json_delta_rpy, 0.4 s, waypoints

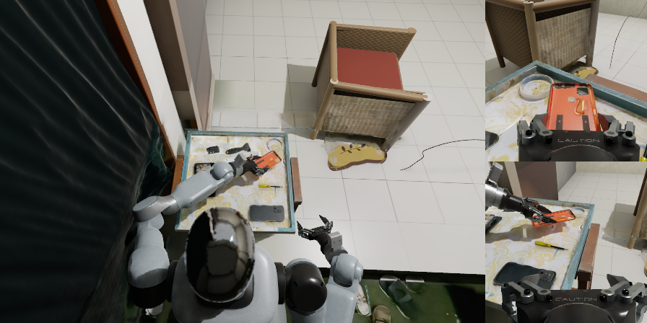R 295 -315 169, 78 23 -58, 27 -96 -2, 101. L 622 -145 60, 48 -69 -54, -82 -57 -1, 76. Camera -92 -42 1332, 49 1 -87, 2 -100 0

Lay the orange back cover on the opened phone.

{"left": {"position": {"x": -30.2, "y": 119.2, "z": 1.8}, "rotation": {"roll": 0.0, "pitch": 0.3, "yaw": 26.8}, "grip": 0.34}}
